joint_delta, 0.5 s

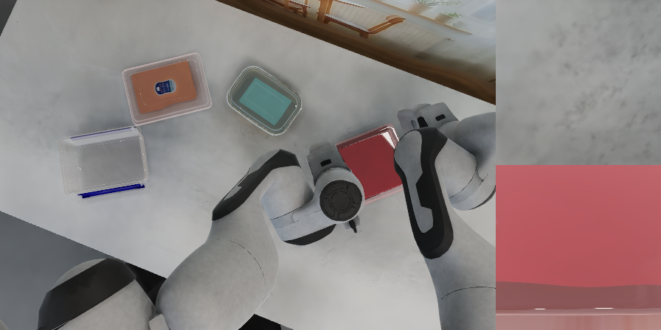R joints -28 55 23 -81 -10 125 -97, 690 -313 51, -9 21 -97, 70 71 9, 22. L joints -38 44 2 -104 3 161 -131, 559 -181 47, 22 -10 -97, 69 72 8, 20. Camera 438 -14 973, 8 4 -100, 40 -92 0

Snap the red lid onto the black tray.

R519510490532493451512500 L532496468503484497530502
